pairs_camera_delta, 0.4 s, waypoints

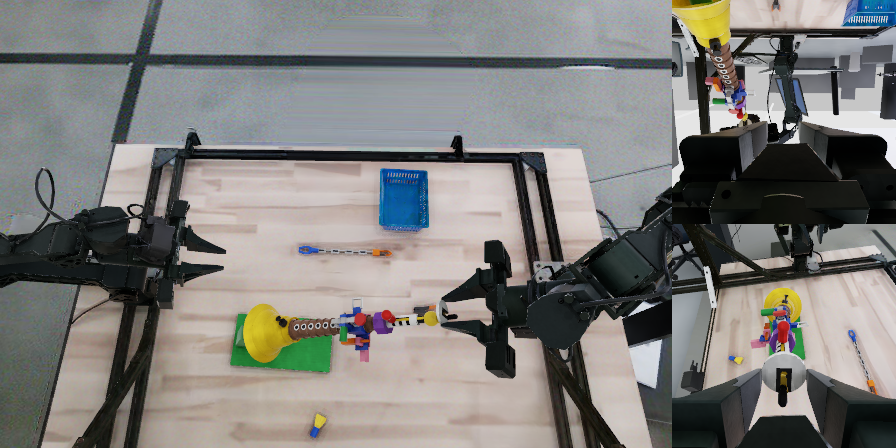R 170 132 717, -80 19 56, 12 -87 47, 37. L -210 63 846, 97 12 21, 2 -91 42, 26. Camera 1045, 0 -42 -91

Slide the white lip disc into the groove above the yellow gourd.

R: position x=+1 y=+2 z=+2 grip=-37 | L: grip=+1
